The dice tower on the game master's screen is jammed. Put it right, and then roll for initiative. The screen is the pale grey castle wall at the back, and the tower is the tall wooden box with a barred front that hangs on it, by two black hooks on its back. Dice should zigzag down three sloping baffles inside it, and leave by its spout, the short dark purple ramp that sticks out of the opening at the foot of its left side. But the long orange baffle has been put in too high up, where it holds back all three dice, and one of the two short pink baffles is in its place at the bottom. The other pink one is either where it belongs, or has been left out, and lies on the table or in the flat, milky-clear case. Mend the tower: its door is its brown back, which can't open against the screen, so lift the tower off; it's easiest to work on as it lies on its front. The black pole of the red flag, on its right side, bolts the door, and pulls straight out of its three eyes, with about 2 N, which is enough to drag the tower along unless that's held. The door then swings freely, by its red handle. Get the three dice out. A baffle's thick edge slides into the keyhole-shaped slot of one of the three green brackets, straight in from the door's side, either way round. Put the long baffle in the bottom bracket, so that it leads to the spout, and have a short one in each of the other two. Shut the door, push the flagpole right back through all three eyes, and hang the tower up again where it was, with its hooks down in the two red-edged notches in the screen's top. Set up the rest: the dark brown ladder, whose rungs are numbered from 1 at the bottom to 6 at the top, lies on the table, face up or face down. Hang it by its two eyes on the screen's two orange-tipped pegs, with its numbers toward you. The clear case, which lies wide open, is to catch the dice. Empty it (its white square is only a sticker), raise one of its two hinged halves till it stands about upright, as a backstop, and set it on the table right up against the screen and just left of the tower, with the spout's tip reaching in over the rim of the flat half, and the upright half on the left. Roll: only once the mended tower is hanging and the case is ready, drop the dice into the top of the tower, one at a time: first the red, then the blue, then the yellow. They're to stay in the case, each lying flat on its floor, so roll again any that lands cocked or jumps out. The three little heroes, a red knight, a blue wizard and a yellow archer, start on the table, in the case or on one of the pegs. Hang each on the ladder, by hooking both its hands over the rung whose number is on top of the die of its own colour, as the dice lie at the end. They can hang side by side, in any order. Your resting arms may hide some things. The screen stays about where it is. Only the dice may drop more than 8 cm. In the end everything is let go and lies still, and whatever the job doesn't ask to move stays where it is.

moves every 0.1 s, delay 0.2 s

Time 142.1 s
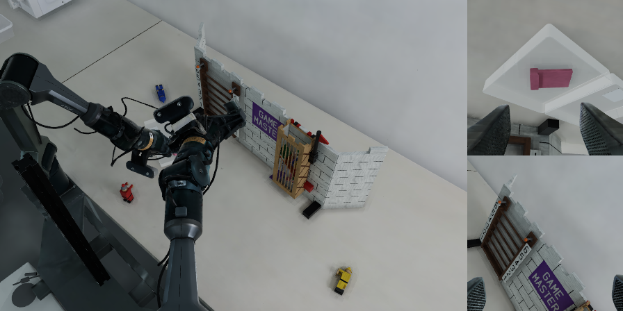C552 R493660398516531594584446503100 L454739440527582551409504541056

L494501501502500503500
L496501501
L498501500
hold
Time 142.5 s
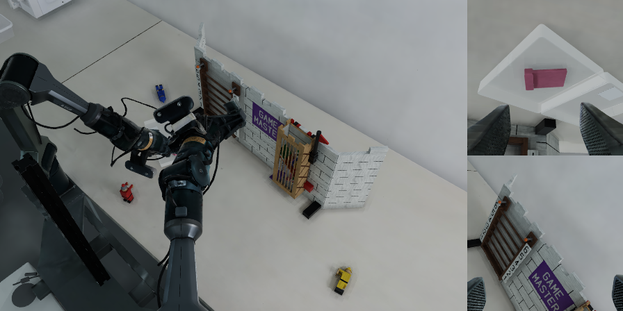C552 R493660398516531594584446503100 L453739440525582552409501541056

hold
hold
L498500502496501503500
L497500504492502506500
L499499504489502505500
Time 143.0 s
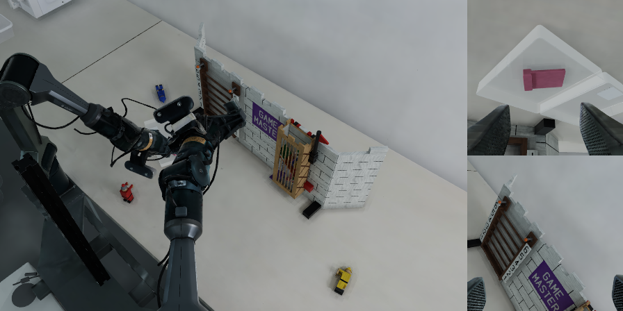C552 R493660398516531594584446503100 L453739440524582552409499542056

L505496502489503502500
L508494500493503498500
L509493499496502497500
L509494500498501496500
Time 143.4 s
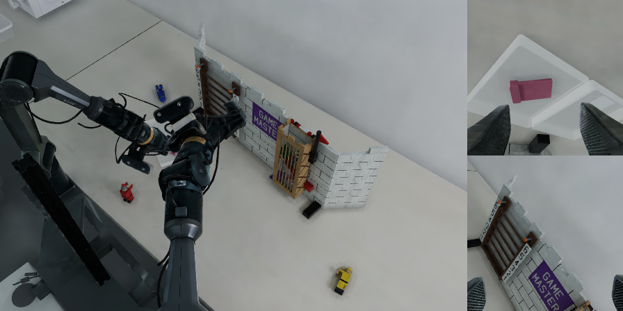C552 R493660398516531594584446503100 L450740441517589543411495544056

L508494500499500495500
L508494501499500495500
L507494501499500496500
L506495501499500497500
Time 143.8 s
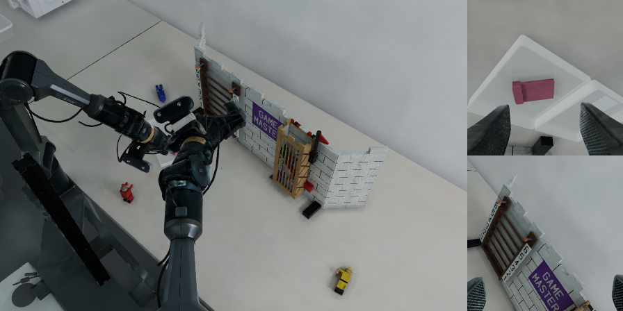C552 R493660398516531594584446503100 L451740441517589542411496545056

L504497500
L503498500
hold
hold
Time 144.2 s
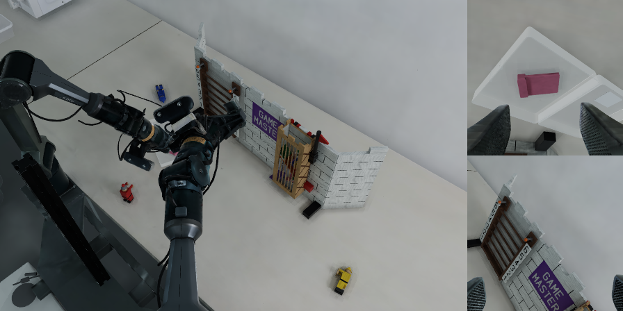C552 R493660398516531594584446503100 L452739441520589542411499545056

hold
hold
L503509504500500500505
L507518508500500500505
L508524510
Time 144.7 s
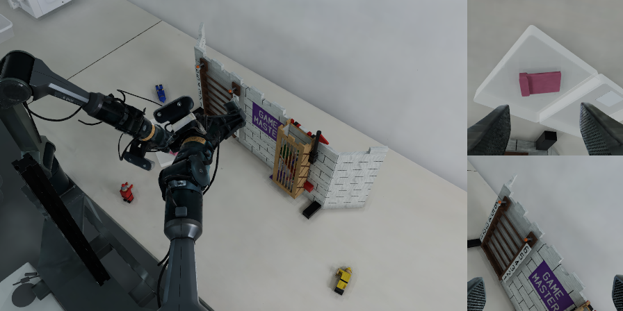C552 R493660398516531594584446503100 L452739442520589541410500545058

L507525511
L506520509
L504517507
L503515506
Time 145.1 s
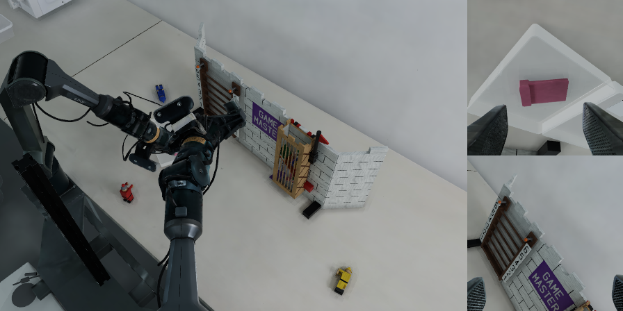C552 R493660398516531594584446503100 L455745445520589541411500545060

L502515506
L502514506
L502513506
L501510504
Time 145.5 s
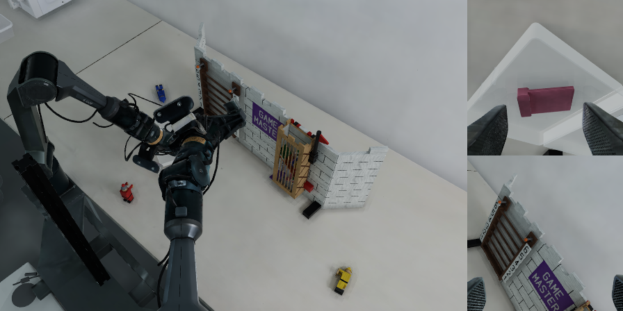C552 R493660398516531594584446503100 L456749446521589541411500545060

L500507502
L499505500
L499504500
L499504500
